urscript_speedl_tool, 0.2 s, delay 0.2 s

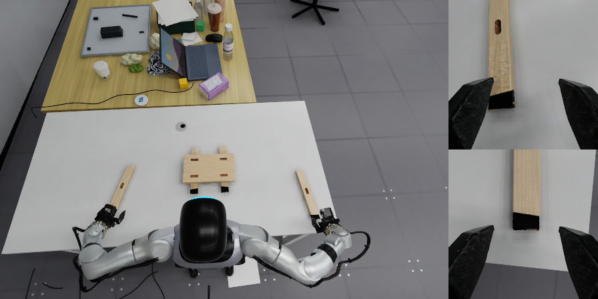R 403 1031 217, -2 82 57, 98 -10 17, 57. L -435 1030 251, 11 68 72, 93 18 -31, 59. Camera 1097, 1 89 46, 100 -1 0

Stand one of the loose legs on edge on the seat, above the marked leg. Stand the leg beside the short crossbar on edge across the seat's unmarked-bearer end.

speedl(in_tool([0.000, 0.000, 0.000, 0.00, 0.00, 0.00]), a=5) # right
rq_move(77) # right
speedl(in_tool([-0.029, -0.043, -0.004, -0.01, -0.08, -0.17]), a=5) # left
rq_move(71) # left
